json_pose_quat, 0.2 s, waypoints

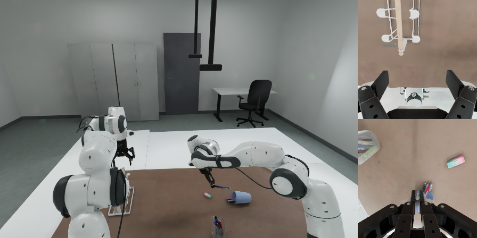R 498 -97 176, -10 -38 -92, 98 14 -16, 9. L 513 436 337, -15 -3 -99, 5 -100 3, 88. Camera -411 180 976, 93 -7 -36, -7 -100 0
{"right": {"position": [0.498, -0.097, 0.176], "rotation": [0.084, 0.629, 0.751, -0.180], "gripper": 0.009}, "left": {"position": [0.513, 0.436, 0.337], "rotation": [0.016, 0.997, 0.025, -0.076], "gripper": 0.088}}

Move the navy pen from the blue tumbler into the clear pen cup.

{"right": {"position": [0.454, -0.098, 0.230], "rotation": [-0.012, 0.596, 0.793, -0.127], "gripper": 0.000}}
